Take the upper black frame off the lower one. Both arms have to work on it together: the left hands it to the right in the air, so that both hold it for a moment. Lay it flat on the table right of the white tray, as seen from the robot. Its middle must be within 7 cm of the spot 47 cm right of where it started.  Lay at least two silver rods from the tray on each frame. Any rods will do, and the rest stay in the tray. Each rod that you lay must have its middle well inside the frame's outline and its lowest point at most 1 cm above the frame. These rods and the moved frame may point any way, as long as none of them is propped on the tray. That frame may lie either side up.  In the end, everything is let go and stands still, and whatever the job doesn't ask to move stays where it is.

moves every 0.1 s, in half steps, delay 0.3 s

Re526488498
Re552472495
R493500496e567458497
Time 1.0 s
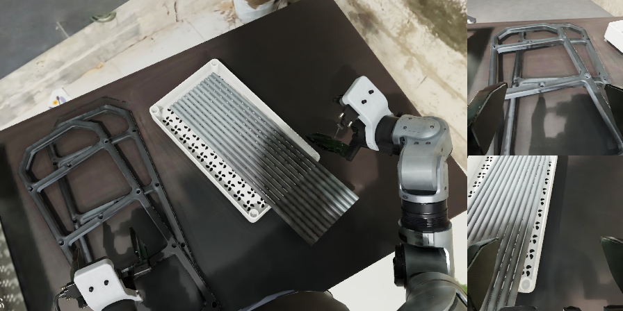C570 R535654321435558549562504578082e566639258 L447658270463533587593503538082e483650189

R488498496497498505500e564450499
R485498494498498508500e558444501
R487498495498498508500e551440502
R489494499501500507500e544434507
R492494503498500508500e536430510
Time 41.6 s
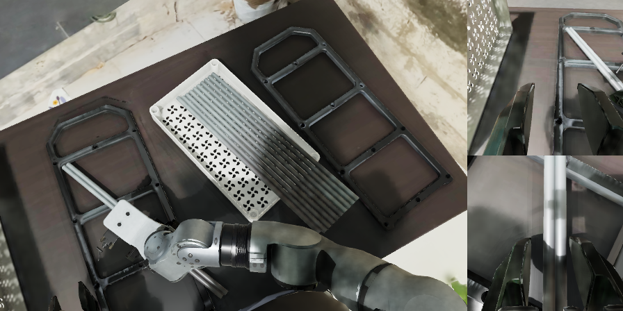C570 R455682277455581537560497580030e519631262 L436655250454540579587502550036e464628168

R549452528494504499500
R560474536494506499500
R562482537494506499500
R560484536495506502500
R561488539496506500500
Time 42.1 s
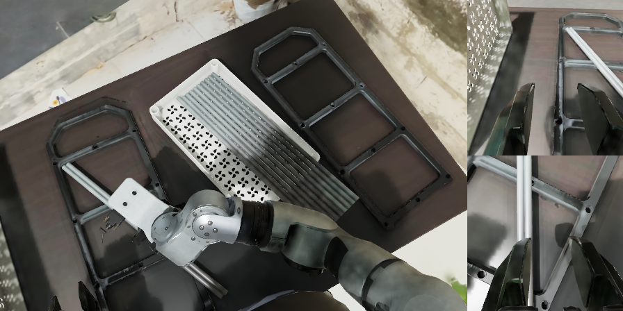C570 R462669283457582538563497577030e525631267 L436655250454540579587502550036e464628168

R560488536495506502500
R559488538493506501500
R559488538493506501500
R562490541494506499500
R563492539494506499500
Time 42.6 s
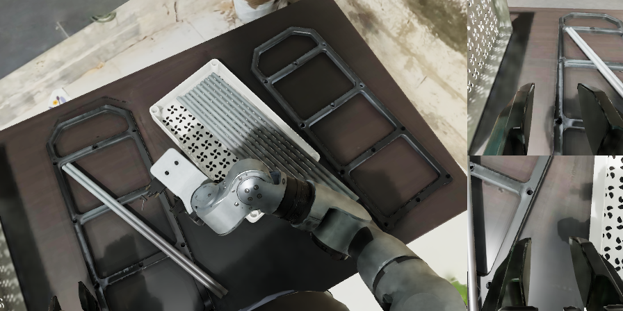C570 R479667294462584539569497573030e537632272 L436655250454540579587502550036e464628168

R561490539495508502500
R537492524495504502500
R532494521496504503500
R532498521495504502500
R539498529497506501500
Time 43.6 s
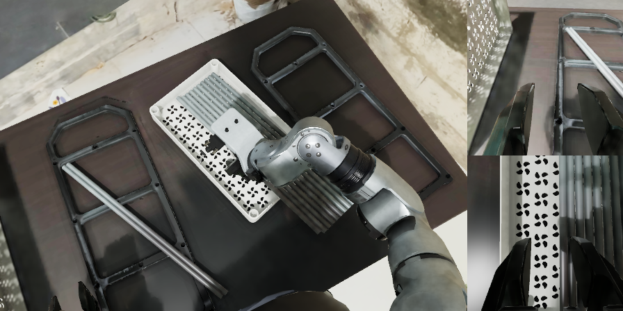C570 R499666307467587537573499568030e551628276 L436655250454540579587502550036e464628168

R509514509
R509514509
R507514508
R508514506
R506508505
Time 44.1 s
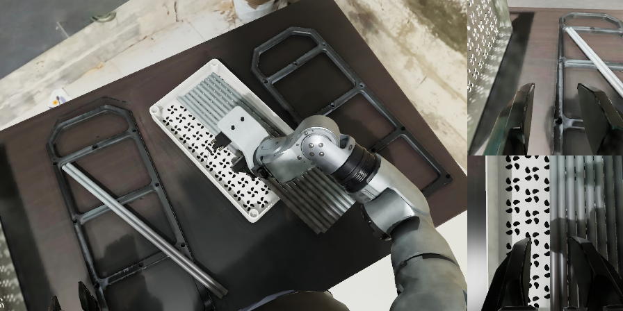C570 R501669308467587537574499567030e553628276 L436655250454540579587502550036e464628168

R503502506e507492504
R503500506e506492505
R502498505
R496496500
R497494501
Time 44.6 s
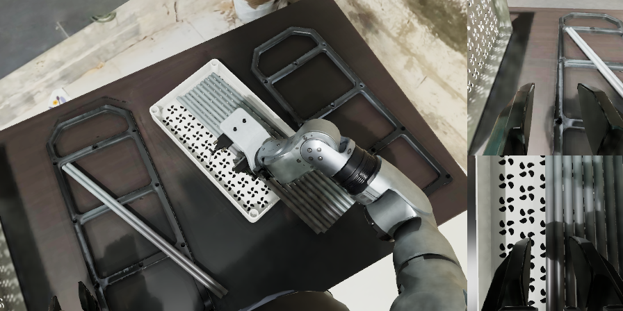C570 R502671309469587538574498567030e554628276 L436655250454540579587502550036e464628168

R496494503
R496494503
R498494504
R498494504
R498494504
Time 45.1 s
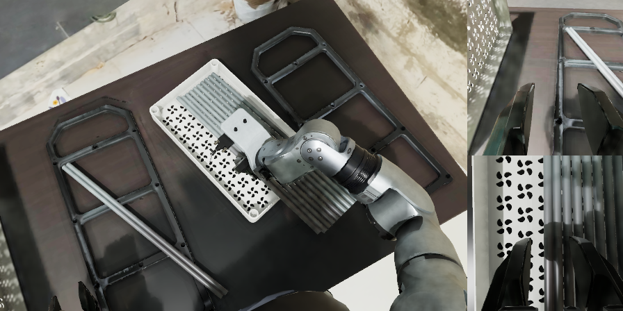C570 R502671309469587537574498567030e554628276 L436655250454540579587502550036e464628168

R498494504
R498494504
R497504505
R497514505
R499518506
R502520505
R502516501
R504516500
R504516493
R502516488
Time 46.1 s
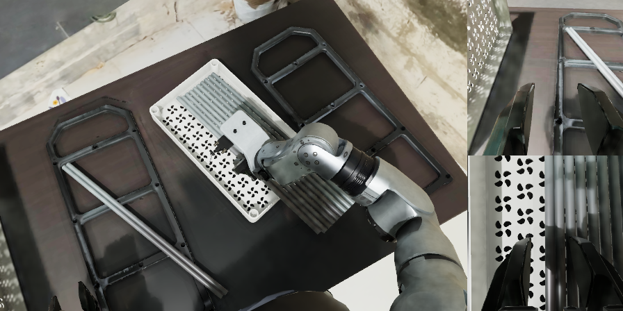C570 R501674309467587538574499567030e554628276 L436655250454540579587502550036e464628168

R500518482
R500520478495500497500
R501522476495500497500
R501524476493500496500
R499522477493498496500
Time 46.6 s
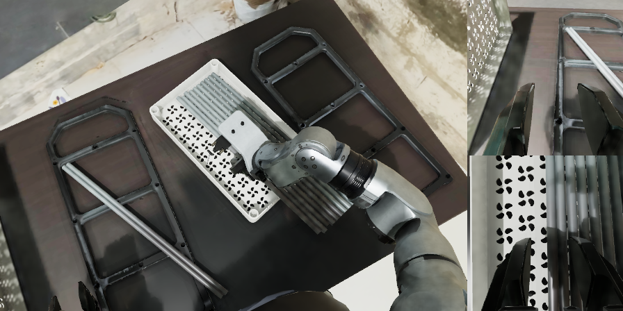C570 R500674310467585540575498566030e554629275 L436655250454540579587502550036e464628168

R497506494
hold
hold
hold
R500500500499502502471
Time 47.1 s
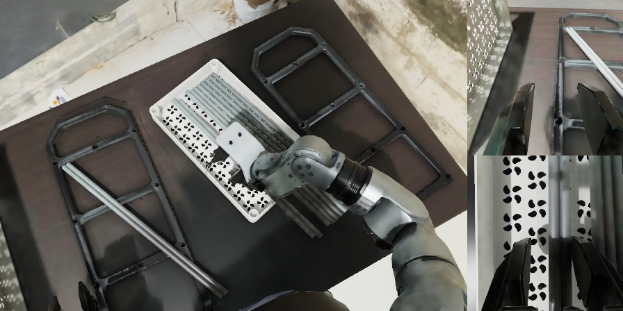C570 R500678306468587537574499567030e553631274 L436655250454540579587502550036e464628168

R499500502499502502471
R499500502500502500484
R500500500500502500484
R500500500500502500484
hold
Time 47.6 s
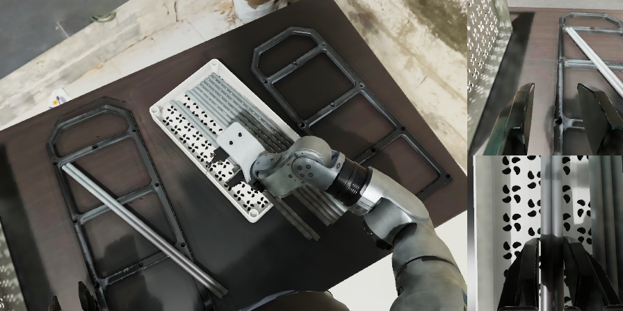C570 R500678306468587537574499567017e553631274 L436655250454540579587502550036e464628168

hold
hold
hold
R501478498503500506490
R502456496508500511490
R519434503513500514490
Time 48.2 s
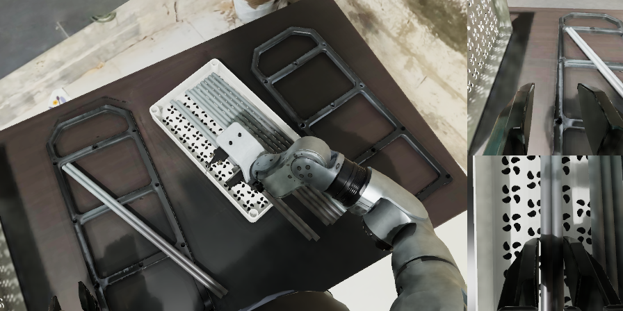C570 R500678306469587538575498566017e554631274 L436655250454540579587502550036e464628168

R540424514515502515490
R558446523511504510490
R564468529505504507490
R569486532503506504490
R551490529504504502490
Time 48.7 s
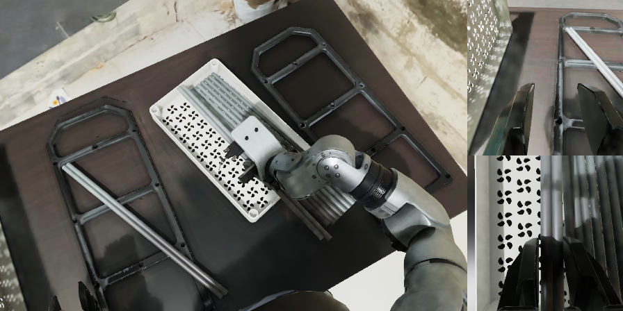C570 R506669307465583544576498564017e561630272 L436655250454540579587502550036e464628168

R548490529505504503490
R558492532504504502490
R580494542504508500490
R551492531504506502490
R555490533504506502490
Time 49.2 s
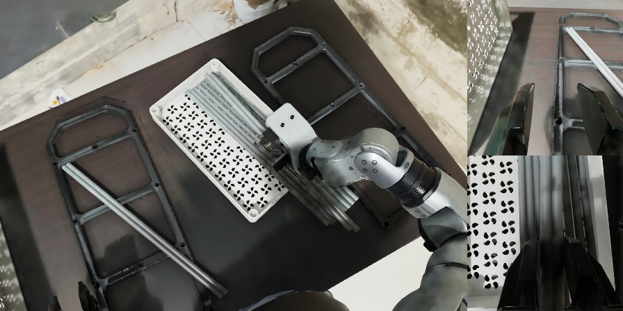C570 R519667311464582544578501562017e571625270 L436655250454540579587502550036e464628168

R563492535504506502490
R583494541505508498490
R557490534504506500490
R557490534504506500490
R566492537504508500490
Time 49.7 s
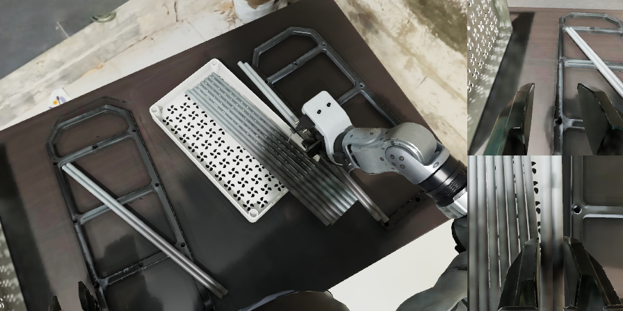C570 R533668317466582546581501559017e578620267 L436655250454540579587502550036e464628168

R583492543505510498490
R560490536505506498490
R559502533505506498490
R568516533504506497490
R579524534503506495490
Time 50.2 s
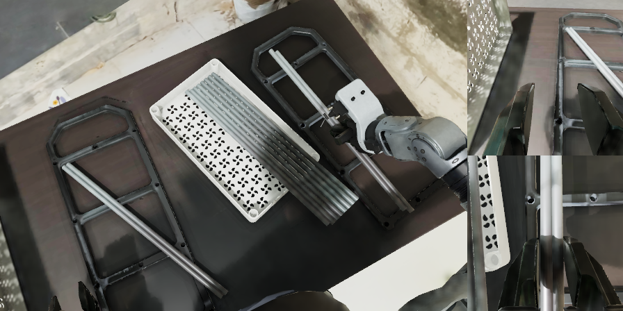C570 R547668324468582548584502554017e582616266 L436655250454540579587502550036e464628168

R558516523503504495490
R531524514
R514532507
R513540505
R514530507
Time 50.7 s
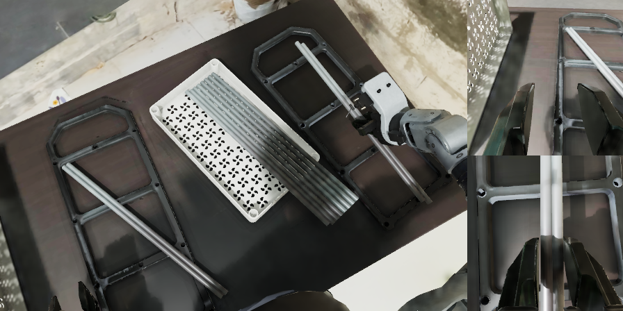C570 R557672328469581550586501551017e581616266 L436655250454540579587502550036e464628168

R512524506
R511512506
R511508506
R509508505
R507512504
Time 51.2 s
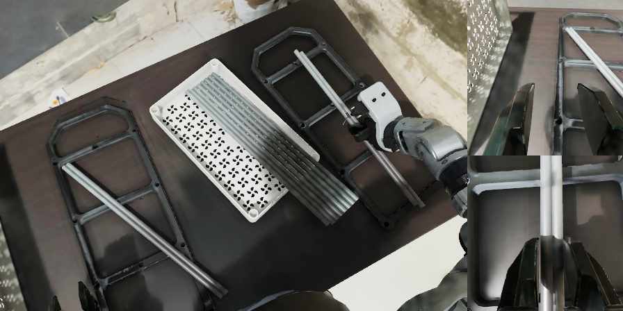C570 R558680328469581550586501551017e579620266 L436655250454540579587502550036e464628168

R509512505
R509512505
R509508505
R509502505
R508502502
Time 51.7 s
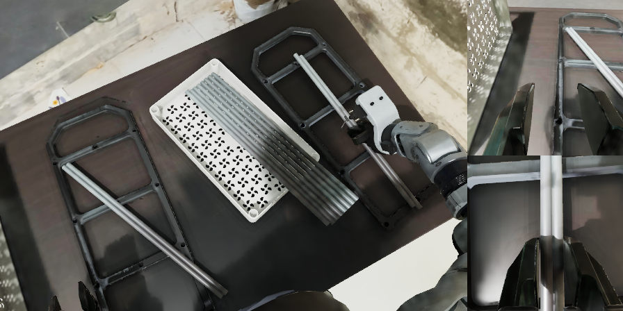C570 R558683328469581550586501551017e578622266 L436655250454540579587502550036e464628168

R507502499499500497514
R507502499499500497514
R507502499499500497512
R509500500
R509500500
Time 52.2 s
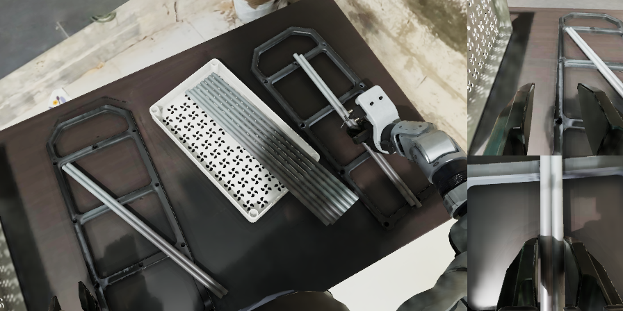C570 R558683329469581550586501551023e577622267 L436655250454540579587502550036e464628168

R508500502
R508500502
R509500500
R509498500
R509498500
R509500500
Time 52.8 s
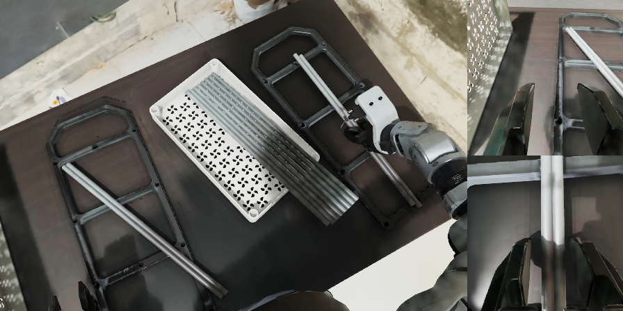C570 R558683329469581550586501551030e577622267 L436655250454540579587502550036e464628168

R509500500
R509500500
R509500500
R509498500
R509498500
R507500499
R506500501
R506498501
R506500501
R504498500
R507500499
R505500498
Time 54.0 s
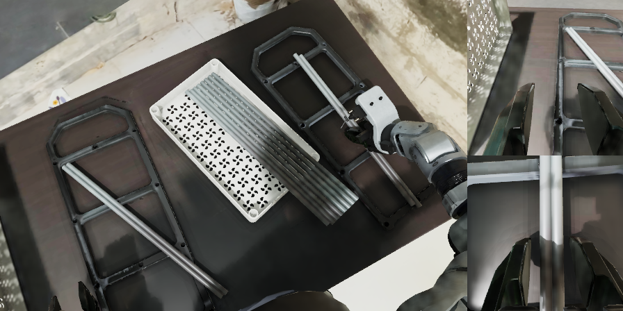C570 R558683329469581550586501552030e578622267 L436655250454540579587502550036e464628168

R504498500
R504500500
R507500499
R507482499
R506466501
R501436503504500502500
R491418504506498505500
R486410506513494509500
R475408509519490515500
R475424509519492516500
R477432513518492514500
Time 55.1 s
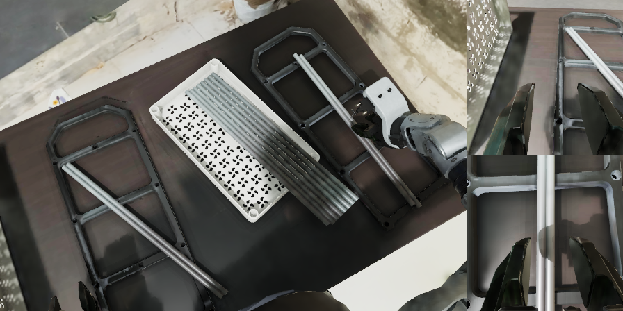C570 R559674329469580551585499553030e581617265 L436655250454540579587502550036e464628168

R486458510511496508500
R494476508507498504500
R499486506
R502490505
R502490505
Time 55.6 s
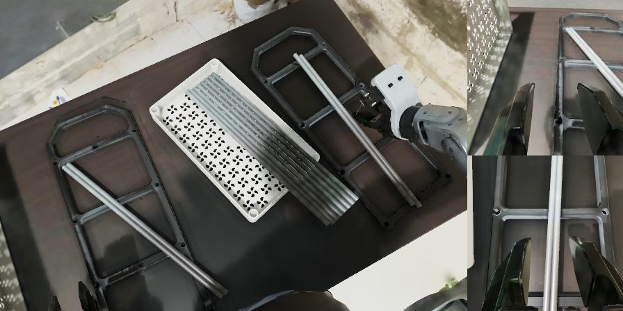C570 R555662329461573556582500557030e585612263 L436655250454540579587502550036e464628168

R502492505
R502490505
R502490505
R502490505
R502490505
R502490505
R503492504
R501496503
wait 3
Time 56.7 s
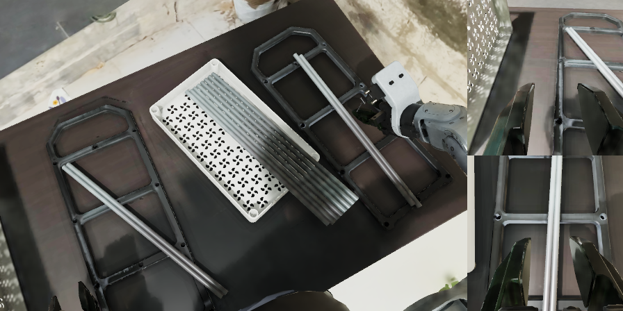C570 R555661330460572557582499557030e585611263 L436655250454540579587502550036e464628168

hold
hold
hold
hold
hold
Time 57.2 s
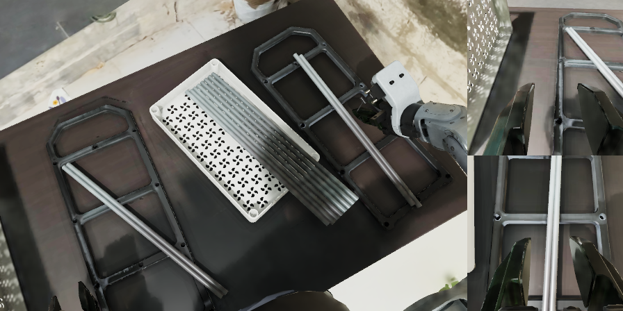C570 R555661330460572557582499557030e585611263 L436655250454540579587502550036e464628168

hold
hold
hold
hold
hold
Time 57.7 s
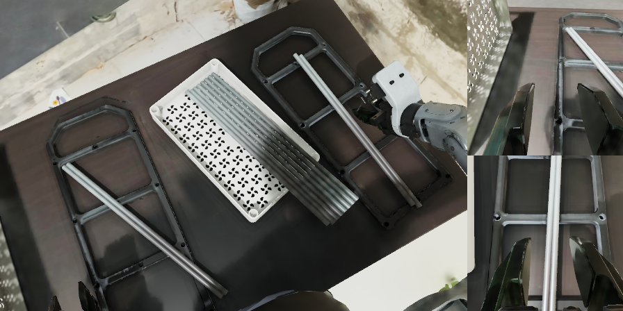C570 R555661330460572557582499557030e585611263 L436655250454540579587502550036e464628168

done
